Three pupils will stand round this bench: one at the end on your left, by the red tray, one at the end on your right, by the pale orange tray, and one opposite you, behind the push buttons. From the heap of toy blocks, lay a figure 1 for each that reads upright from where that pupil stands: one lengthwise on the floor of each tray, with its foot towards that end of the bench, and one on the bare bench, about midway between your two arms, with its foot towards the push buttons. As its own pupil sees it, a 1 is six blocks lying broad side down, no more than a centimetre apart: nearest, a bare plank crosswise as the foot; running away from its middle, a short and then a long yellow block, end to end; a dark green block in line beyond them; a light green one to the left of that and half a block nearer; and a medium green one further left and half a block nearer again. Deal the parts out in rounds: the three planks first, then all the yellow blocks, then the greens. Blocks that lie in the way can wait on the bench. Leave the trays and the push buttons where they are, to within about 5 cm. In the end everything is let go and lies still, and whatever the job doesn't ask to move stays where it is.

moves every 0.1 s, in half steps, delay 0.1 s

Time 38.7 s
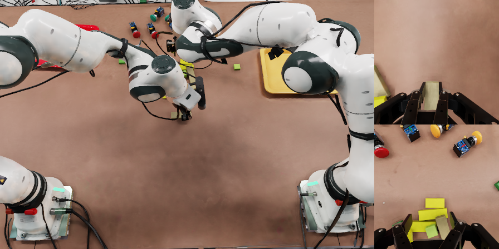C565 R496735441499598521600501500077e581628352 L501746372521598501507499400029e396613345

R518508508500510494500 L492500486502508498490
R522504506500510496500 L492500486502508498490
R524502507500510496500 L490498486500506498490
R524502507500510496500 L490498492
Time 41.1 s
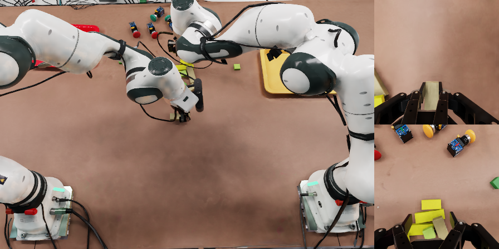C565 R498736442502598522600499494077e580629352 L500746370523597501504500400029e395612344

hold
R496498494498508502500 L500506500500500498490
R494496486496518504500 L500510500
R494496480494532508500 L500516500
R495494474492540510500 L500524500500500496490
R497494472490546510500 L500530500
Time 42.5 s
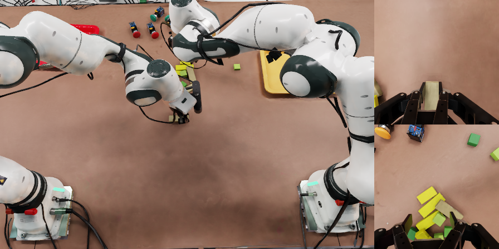C565 R497734435502599513575507435077e579627349 L499750370523597499505498400029e396613346

R495494470486548508500 L510514502
R493494470486550508473 L508512502
R491494472486550508473 L508510500
R491494470486550506469 L506504502502496500517
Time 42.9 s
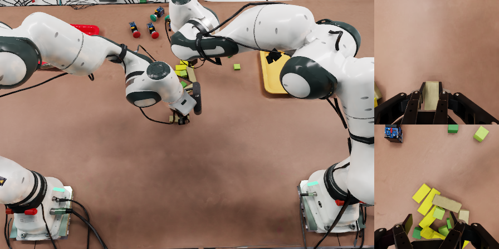C565 R497733432502600508556506417054e579626348 L499751370524597500503500400029e397614346

R491494470486550506486 L506500504502496500517
R489492468488544506495 L506496504500498500517
R487492466488540506500 L504494504500500500510
R489492472490526504500 L494484502
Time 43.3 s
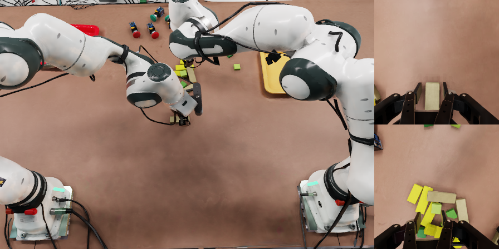C565 R496733429501600505538504408045e578625347 L500751370524597501504500400046e398614346

R492496478490516504500 L488476496498500504500
R494498484492508502500 L472454499
R496498488492504502500 L456434503498500506500
R494498488494502502500 L434426515498500506500
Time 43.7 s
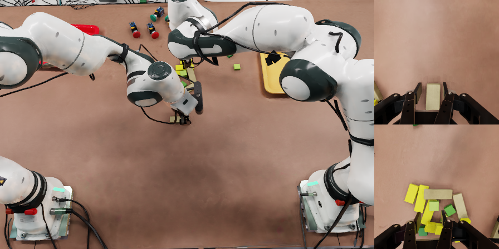C565 R496732428502600503532503405045e578625347 L501747372525597501505499400046e394612345

R492498488494502504500 L412430520500502508500
R492498490 L394444520502504510500
R496498494 L384460517502504512500
L380472511500504512500
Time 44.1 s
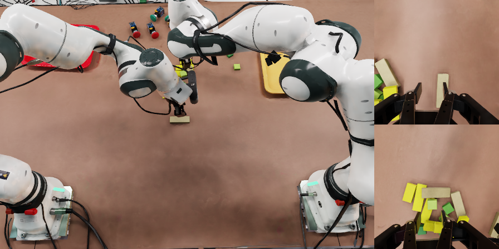C565 R495732426500600501531501405045e578625346 L491740378524597501506500400046e387608344

L380478509500504514500
L380480507500504514500
L380482507500504514500
L380482507500504514500
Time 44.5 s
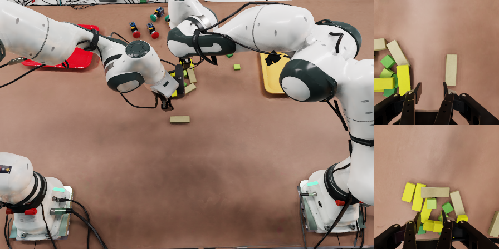C565 R495732426500600501531501405045e578625346 L480739382520598501506500400046e381604341

L380482507500504516500
L380482507500504516500
L380482507500506516500
L380482507500506514500
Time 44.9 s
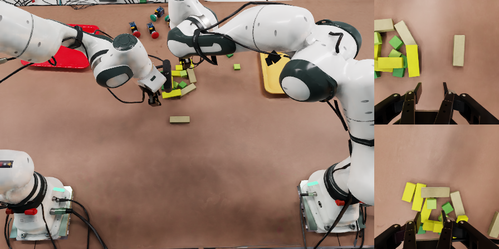C565 R495732426500600501532501405045e578625346 L467737387516599501506500400046e376600338

L380482507500504514500
L380484507500504516500
L380484505500504516500
L384484505500504516500
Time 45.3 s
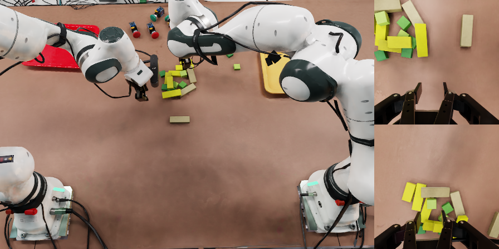C565 R495732426500600501532501405045e578625346 L453736392512599500506500400046e372597334

L384484505500504516500
L384486505500504516500
L384486505500504514500
L386486503500504514500
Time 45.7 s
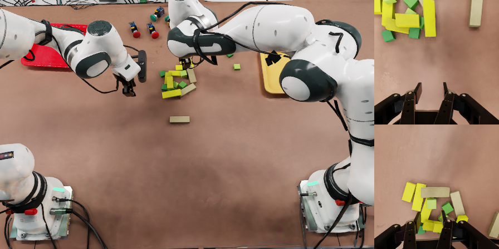C565 R495732426500600501532501405045e578625346 L439735397507600500506500400046e370595330

L390486502500504514500
L412488494500504512500
L422488490500504512500
L430490486498504510500
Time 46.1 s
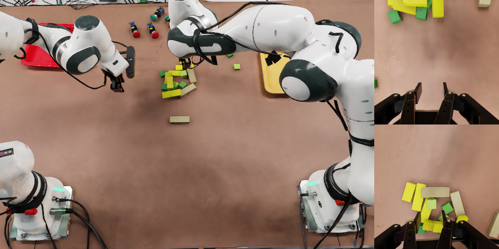C565 R495732426500600501532501405045e578625346 L430734400504600501505501400046e369593327

L432490486498504510500
L434490487498502508500
L440492487498502508500
L446492485498502508500
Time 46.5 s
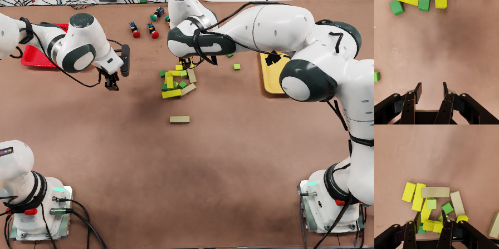C565 R495732426500600501532501405045e578625346 L424733402503600501506501400046e368593326

L448492483498504506500
L450492483498504506500
L450494483498504506500
L450494483498502506500
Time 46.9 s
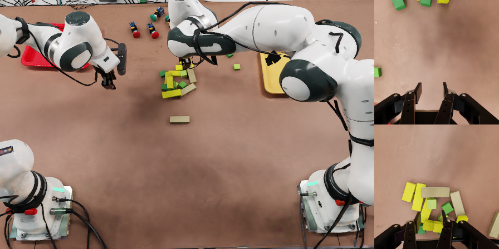C565 R495732426500600501532501405045e578625346 L421733403503600501505500400046e368592325

L456494479498502506500
L463494477498504506500
L467494475498504506500
L469494475500504506500
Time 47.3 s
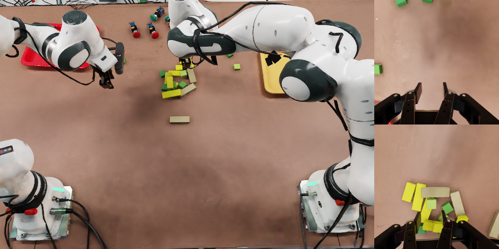C565 R495732426500600501532501405045e578625346 L420733403503600500505500400046e368592324

L469494475498502506500
L469494475498502506500
L472492481500502506500
L478490490502502506500
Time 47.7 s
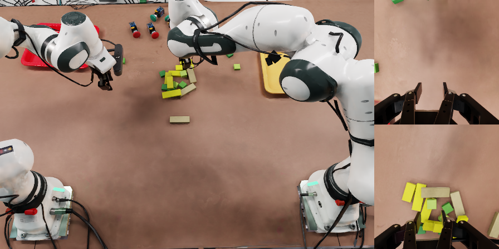C565 R495732426500600501532501405045e578625346 L418733401502600499505499400046e369591323

L488490498
L496494500
L504498502
L508502500
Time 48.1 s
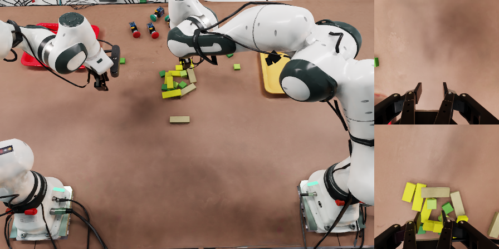C565 R495732426500600501532501405045e578625346 L415732400499600501504501400046e370590319

L508504500
L508504500
L508504502
L506504502
L506504502
L506504502
L506504502
R496512504 L506504502
R492522506502500502500 L506504502
R492550508 L506504502
R492574508500502502500 L506502504
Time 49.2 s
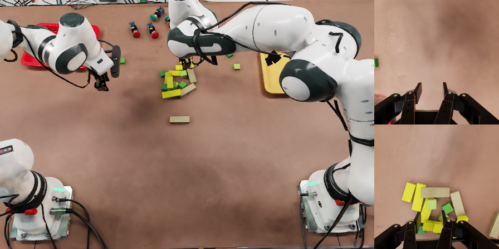C565 R495733426500600501532501405045e578626347 L416732400499600500504500400046e370590319

R492584508 L504500504
R492582508 L502498504
R490562510 L500498504
R488544510
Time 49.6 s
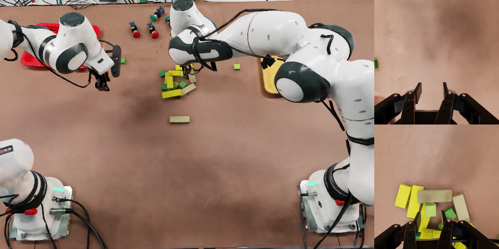C565 R496745426500600500531500405045e576630348 L416732400500600500504500400046e370590320

R490528508
R492522504500500500500
R492516504 L504500498
R492512506 L512500496
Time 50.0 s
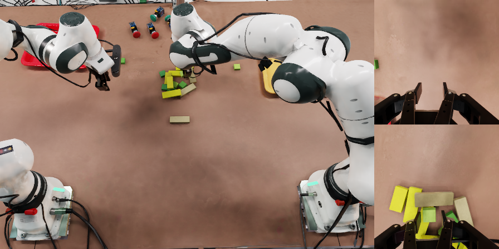C565 R496747426500600500531500405045e576631349 L416732400500600500504500400046e370591320

R490510506 L528500493
R490508506 L544500491
R490508506 L558500489504498504500
R490508506 L562502489504496506500
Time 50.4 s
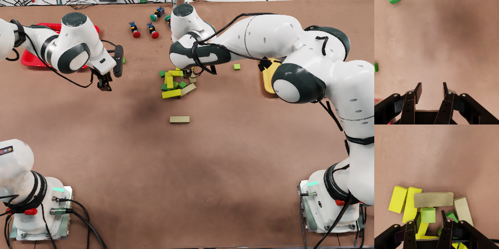C565 R496747426500600500531500405045e575632349 L422732399500600500504500400046e370591321

R490508506 L564502491506496508500
R492508506 L564502495506494508500
R494506504500500500460 L562502497506494510504
R496502502500500500460 L560504499508494510500
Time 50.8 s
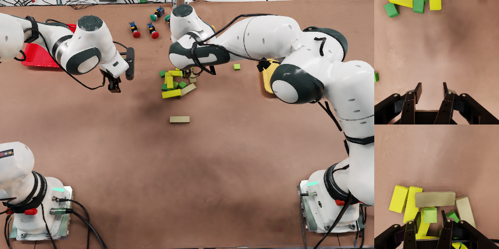C565 R495749427500600501531501405035e575633349 L432732398496600503506503400048e372592324

R498498500500500500460 L560504501508494510507
R500496498500500500473 L560506501508494508500
R506484492498500498473 L560504503508494508500
R510472490496500496473 L562504503508494510500
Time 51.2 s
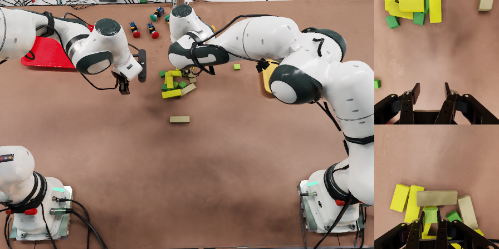C565 R494749427500600501531501405027e575633350 L439732397493600506507506400053e374594328

R528454489 L562504503508494510500
R546438487496496496490 L564504503508494510500
R570440486498486498490 L566504505510496508500
R592446482498474498490 L564504505510496508500
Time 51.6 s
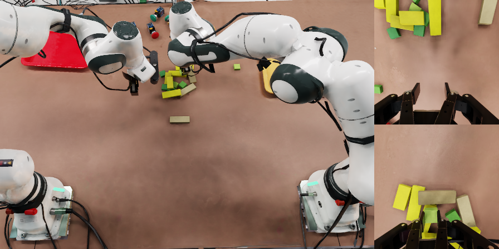C565 R496744428500600500533500405027e577631349 L448732396488599508509509401053e377597332

R609460476498462500490 L564504505510494508500
R611470474500456502490 L564504505510494510500
R613478471502452502490 L566504507512494510500
R613482467502450500490 L568504508512496508500
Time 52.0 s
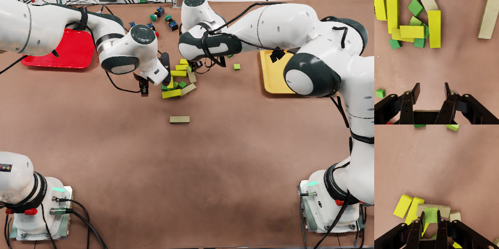C565 R510741428499600499553500415027e584621349 L458732396483598511511513402053e383601337

R613484465502448498490 L570504508512496508500
R613484465504446498490 L568502508512496508500
R613482467504446498490 L568502510512494508500
R613482467504446498490 L570502510512494508500
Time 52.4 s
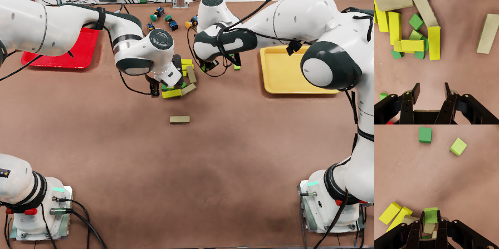C565 R522741427499600498570500429027e590615348 L466732396480597514512517402053e388605340

R613482467504446498490 L570502510512494508500
R613482467504444498490 L572502510512496508500
R613484467506444498490 L572502510514496508500
R611486466506446496490 L574500510514496508500
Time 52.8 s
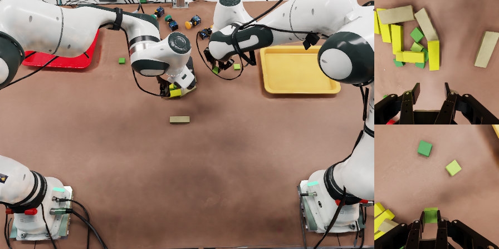C565 R537741425498600498588500453027e598609347 L476732395475595517513521403053e396610342

R611490466506446496490 L574500510514496506500
R603494466504448496490 L570500510512496506500
R581494470504460498490 L556500511510496504500
R567502471504470498490 L548498511508496502500
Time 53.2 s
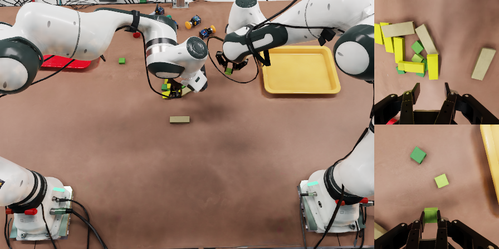C565 R548742424499600497596500472027e603606346 L483733395472594519513524404053e402615343

R555506473506476498490 L540498511508498502500
R549510475506478498490 L536496511508498500500
R545508475506480498490 L534494509510498500500
R541504477504484496490 L530494509510498500500
